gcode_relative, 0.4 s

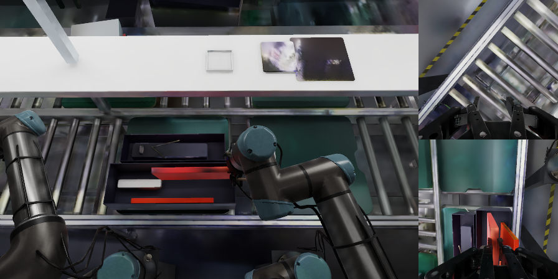R 294 -53 348, 17 12 -98, -98 -2 -18, 12. L 350 680 266, 0 0 -100, 77 64 0, 54. Camera -6 0 1153, 45 2 -89, 1 -100 -2

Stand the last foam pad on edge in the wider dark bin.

T1 G91 G1 X-11.4 Y8.7 Z-2.0 A-0.9 B-0.4 C-0.4 S0.4
